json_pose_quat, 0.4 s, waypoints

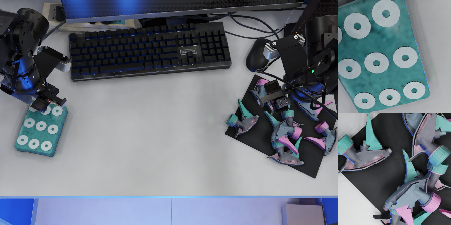R 348 -311 215, 30 0 -96, 33 -94 10, 45. L 371 215 129, -4 2 -100, -51 -86 0, 35. Camera -8 -12 870, 43 -8 -90, -3 -100 7
{"right": {"position": [0.348, -0.311, 0.215], "rotation": [0.024, 0.974, 0.172, 0.148], "gripper": 0.045}, "left": {"position": [0.371, 0.215, 0.129], "rotation": [0.004, -0.965, 0.262, 0.022], "gripper": 0.035}}

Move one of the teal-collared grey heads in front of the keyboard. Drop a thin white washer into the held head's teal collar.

{"right": {"position": [0.375, -0.272, 0.121], "rotation": [-0.044, 0.872, 0.482, 0.078]}, "left": {"position": [0.358, 0.200, 0.102], "rotation": [-0.003, -0.991, -0.132, 0.011], "gripper": 0.034}}
